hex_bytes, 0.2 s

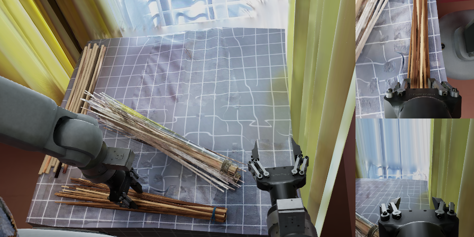R 58 694 414, 2 23 97, 100 0 -2, 72. L -286 846 375, 14 99 -3, -23 0 -97, 38. Camera 858, -17 79 58, 98 21 0

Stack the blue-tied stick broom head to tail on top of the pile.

7FF7FD7FC8008008004BC81D7FE7F7800811802FFF
